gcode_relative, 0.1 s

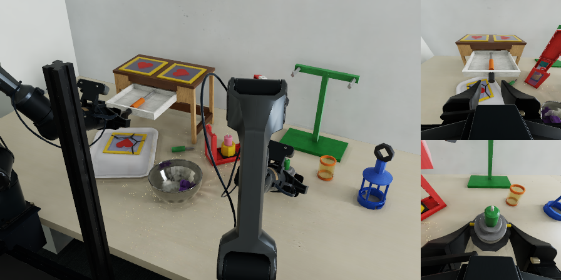R 403 -248 37, 83 -10 -55, -12 -99 1, 72. L 303 197 170, 93 4 -37, 4 -100 -2, 40. Camera -442 -448 706, 75 37 -54, 44 -90 0

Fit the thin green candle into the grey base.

T1 G91 G1 X0.2 Y-0.2 Z-3.1 A0.0 B0.0 C0.0 S31.6
T2 G91 G1 X0.0 Y0.0 Z0.0 A0.0 B0.0 C0.0 S42.1
